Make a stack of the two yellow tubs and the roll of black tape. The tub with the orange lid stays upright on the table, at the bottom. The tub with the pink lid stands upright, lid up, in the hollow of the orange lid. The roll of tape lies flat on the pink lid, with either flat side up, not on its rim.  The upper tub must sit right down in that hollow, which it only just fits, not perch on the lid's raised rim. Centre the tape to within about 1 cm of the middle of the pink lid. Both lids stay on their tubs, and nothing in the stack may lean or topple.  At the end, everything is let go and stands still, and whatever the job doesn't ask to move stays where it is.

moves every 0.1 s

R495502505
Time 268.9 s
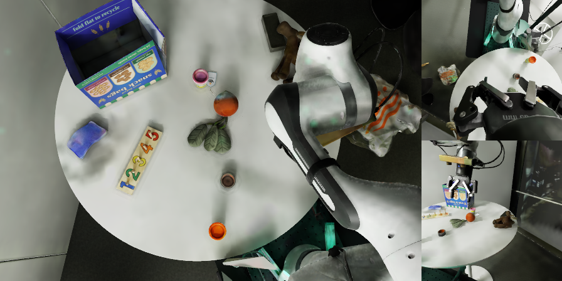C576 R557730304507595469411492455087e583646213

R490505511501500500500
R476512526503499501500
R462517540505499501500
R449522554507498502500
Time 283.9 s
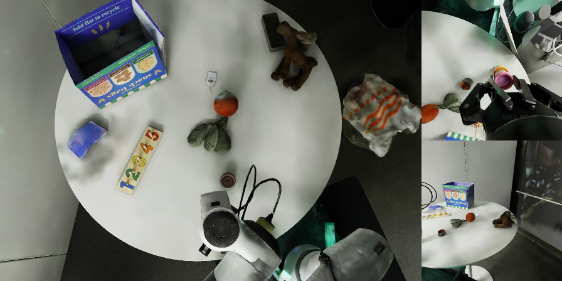C576 R508777253500600501442501419062e595653195

R499500500500500500521
R498498500500500500512
R498498500
R498498500
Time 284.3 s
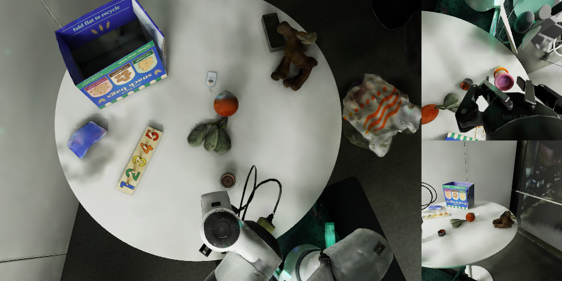C576 R508777253500600501442501419078e595653195

R498498500
R498498500
R498498500
R499498500
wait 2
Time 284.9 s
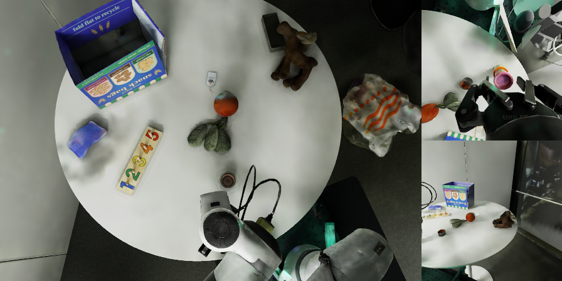C576 R507776254500600501442501419078e595654195

R501492500
R501483500
R502465503
R504450507
R508453528500501500500
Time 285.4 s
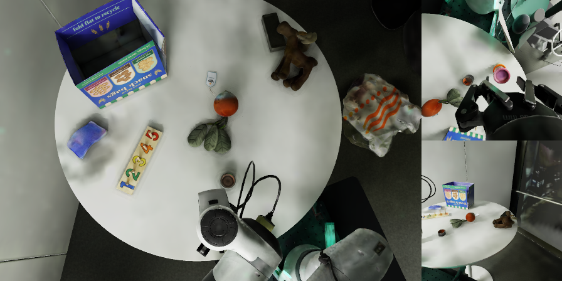C576 R507768255500600501442501418078e597655193

R513462547500503501500
R519482569499505500500
R523498582498505499500
R521521579497504498500
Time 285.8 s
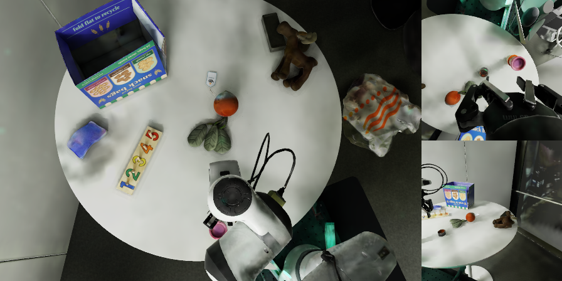C576 R512760273499600504437502423078e594655192

R514539572496503499500
R507551552495501499500
R502556535495499499500
R498547521496498499500
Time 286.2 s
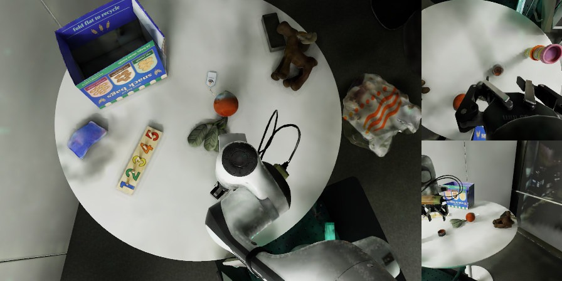C576 R516772288500600502434502425078e581648205

R497536513497497500500
R497522508498497500500
R498511506
R499505506
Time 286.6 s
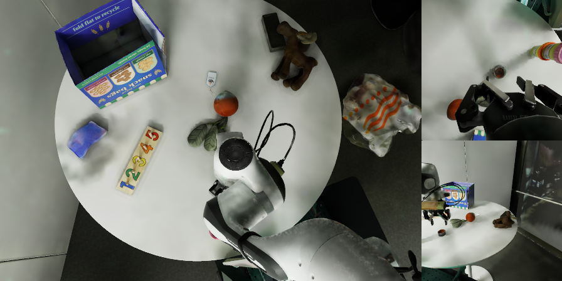C576 R515779289500600500434500425078e576645214

R500503505
R500503505
R501503505
R501503504
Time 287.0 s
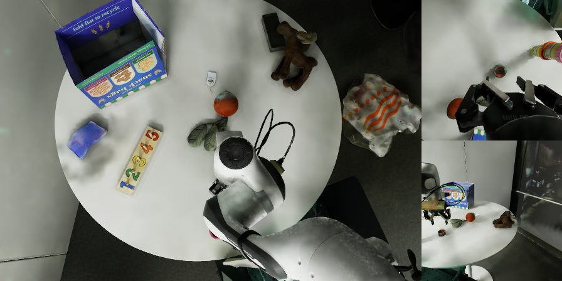C576 R515779290500600500435500424078e576645214

R500503502
R499502501
hold
hold
